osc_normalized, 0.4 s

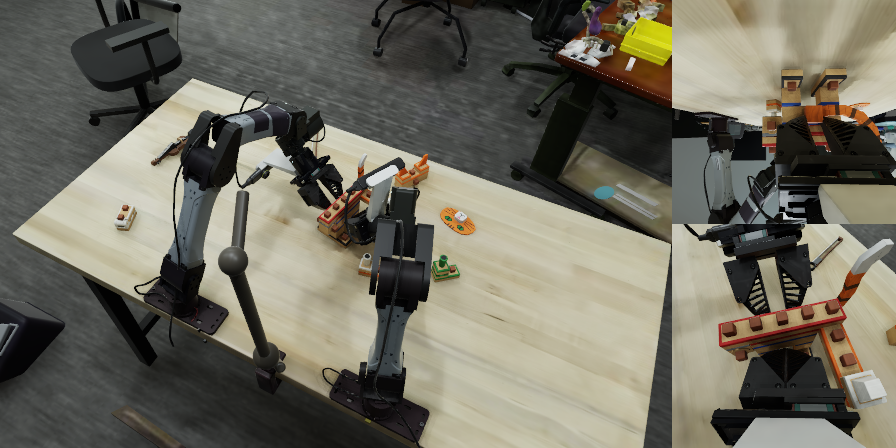R 370 3 68, 34 77 -53, 91 -41 -1, 0. L 386 63 78, -10 -68 -73, 98 -19 5, 25. Camera -382 -345 1064, 56 29 -78, 47 -88 0

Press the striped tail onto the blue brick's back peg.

[0.022, -0.185, -0.123, -0.096, 0.097, -0.132, 1.00, 0.070, 0.154, -0.087, 0.160, -0.055, 0.042, 0.05]
